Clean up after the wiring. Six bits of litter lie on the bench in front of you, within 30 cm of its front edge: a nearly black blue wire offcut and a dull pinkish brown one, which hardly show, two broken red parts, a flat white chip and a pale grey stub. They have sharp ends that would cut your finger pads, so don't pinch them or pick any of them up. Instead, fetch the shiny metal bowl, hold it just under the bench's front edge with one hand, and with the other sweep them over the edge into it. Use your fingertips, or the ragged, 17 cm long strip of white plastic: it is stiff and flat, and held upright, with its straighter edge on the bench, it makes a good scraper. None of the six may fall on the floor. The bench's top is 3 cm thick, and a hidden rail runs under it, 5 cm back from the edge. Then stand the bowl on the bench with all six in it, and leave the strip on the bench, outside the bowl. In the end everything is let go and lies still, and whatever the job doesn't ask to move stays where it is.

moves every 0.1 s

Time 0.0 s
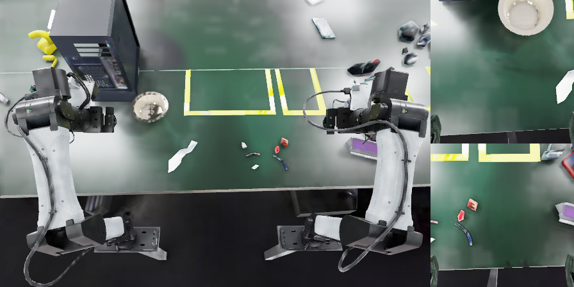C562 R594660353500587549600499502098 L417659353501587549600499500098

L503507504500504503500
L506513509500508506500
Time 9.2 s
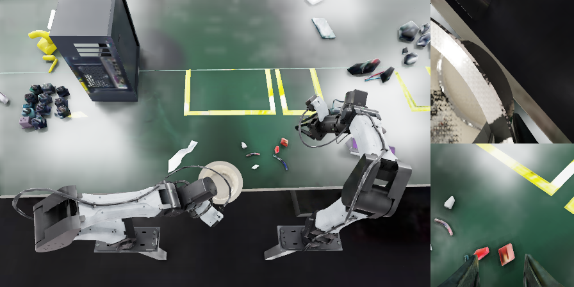C562 R578699375439569540567516573036 L497719317540585536438553443013

R473530520514468513489 L563503452497535499490
R475524525517468513485 L551515459497529500490
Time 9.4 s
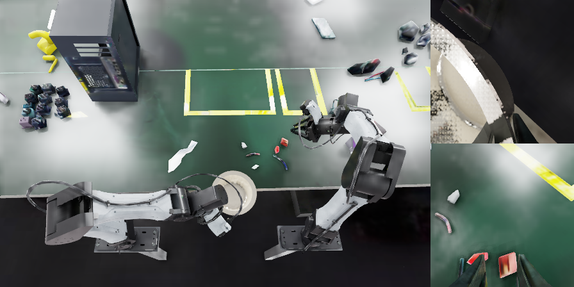C562 R575709378428563529551521583023 L509720309547584526428554456013

R474519527519468513489 L542525464497524500490
R475519527520469513487 L530541474498515501490
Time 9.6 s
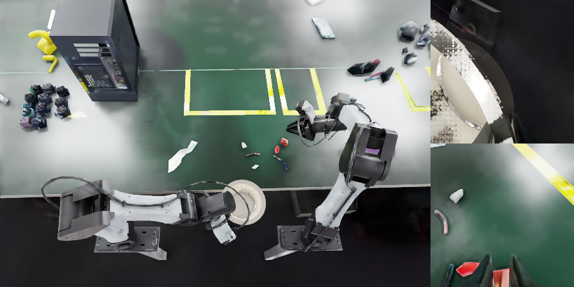C562 R571714381420557519537521590013 L516724304551584520424555464013

R476522527521470513492 L522552480498509501490
R480522524521474511490 L510563486498505504490
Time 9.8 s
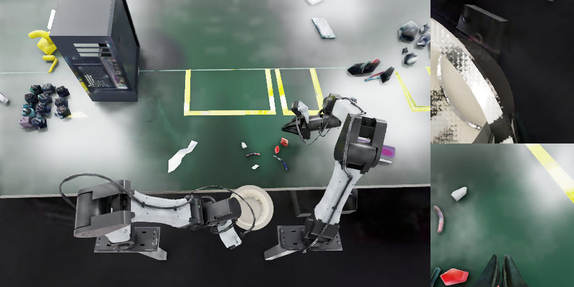C562 R568720384415552509522520595003 L521731302555582519425558467013

R483522521521479510495 L498571489498504507490
R488520516518486507500 L505557499498502506490
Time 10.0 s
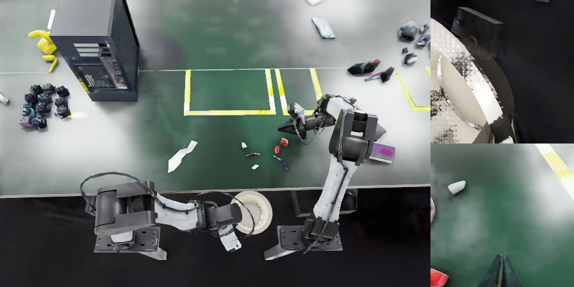C562 R567724386413549504514516598000 L522739301554582518424557468013

R491520512514492505500 L514540506498502505490
R493516508509496504500 L528521514498502503490
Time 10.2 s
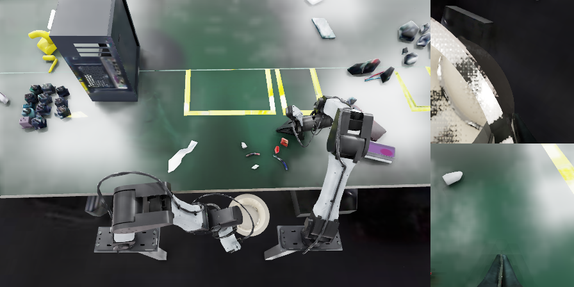C562 R566729387412547503508509599000 L522749301549585517421552468013

R494513507506498504500 L544505521
R494511506504499504500 L549499525
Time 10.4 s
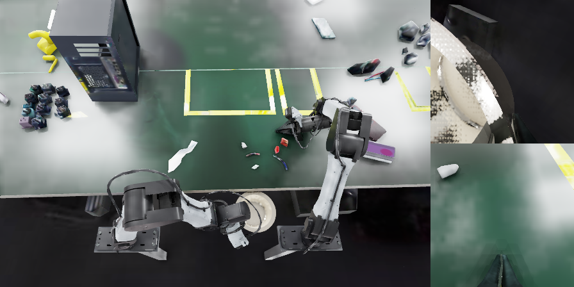C562 R566731388412547503507508599000 L530748305551584518422553467013

R494512505504499504500 L545501524499503500490
R494508504503499504500 L537505520498503501490
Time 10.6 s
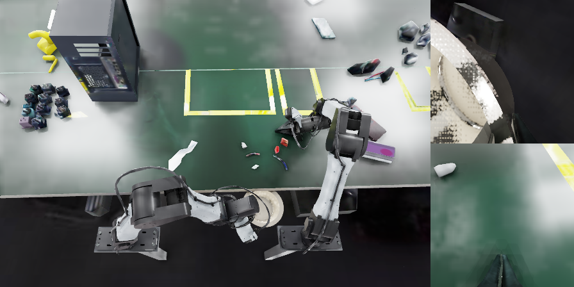C562 R566732388411545504508506600000 L537748309551584518422554467013

R494508501501499503500 L532506518498503501490
R495508500 L521506511498503501490
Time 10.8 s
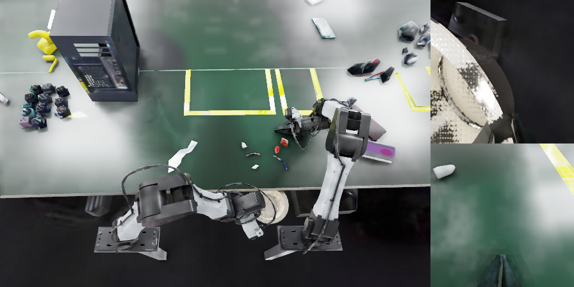C562 R565732389411544504508506600000 L541748312551584518422554467013

R495508500 L512506506498503501490
R496508500 L505507502498503501490
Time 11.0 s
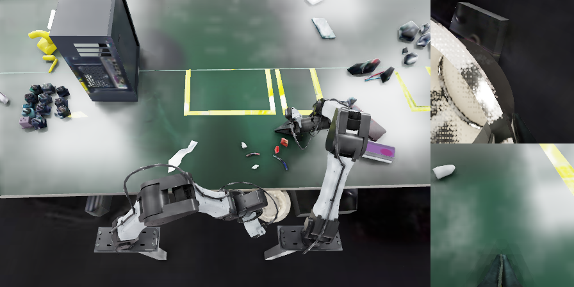C562 R565732389410544504508506600000 L542747312551584518422554467013

R496508500 L504507501498503501490
R496507500 L504507502498503501490
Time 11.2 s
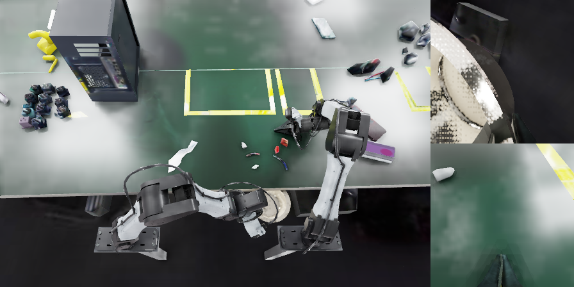C562 R565732389409542505508506600000 L542748312551584518422554468013

R497507499 L504507502498503501490
R498507499 L503506501498502501490
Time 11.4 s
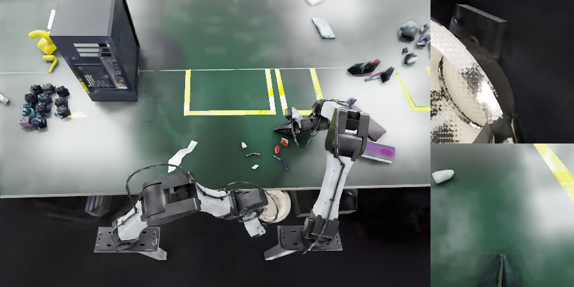C562 R564732389409541505508505600000 L543749313551585516421553468013

R499507499500498497500 L502503500
R500507498499498497500
